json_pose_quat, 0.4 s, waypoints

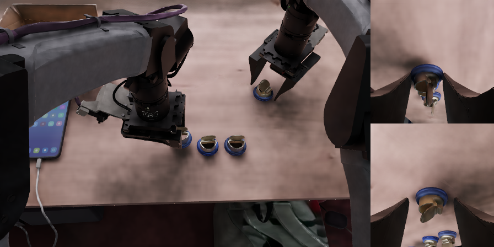R 475 -167 18, 1 1 -100, -66 -75 -1, 60. L 340 29 32, 1 -1 -100, 99 -10 2, 42. Camera 58 5 544, 52 1 -86, 2 -100 0
{"right": {"position": [0.475, -0.167, 0.018], "rotation": [0.007, -0.935, 0.356, -0.002], "gripper": 0.060}, "left": {"position": [0.340, 0.029, 0.032], "rotation": [0.009, 0.742, 0.670, 0.002], "gripper": 0.042}}

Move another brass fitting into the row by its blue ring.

{"right": {"rotation": [0.003, -0.935, 0.356, -0.002]}, "left": {"position": [0.332, 0.031, 0.014], "rotation": [-0.015, 0.739, 0.674, -0.003], "gripper": 0.034}}
